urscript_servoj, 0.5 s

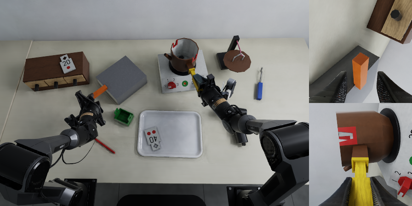R joints 24 110 -37 -17 -56 101, 427 -126 145, 84 50 -20, -20 -5 -98, 22. L joints -20 93 -23 -45 -34 -89, 348 287 95, 80 18 -57, 45 44 78, 37. Camera 0 -1 855, 41 5 -91, 5 -100 -3
servoj([0.4125, 1.9141, -0.6495, -0.2968, -0.9798, 1.7561]) # right
rq_move(199) # right
servoj([-0.3575, 1.6153, -0.4086, -0.7834, -0.5903, -1.5450]) # left
rq_move(158) # left

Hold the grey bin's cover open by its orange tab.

servoj([0.4135, 1.9447, -0.6939, -0.3057, -0.9658, 1.7637]) # right
rq_move(255) # right
rq_move(156) # left
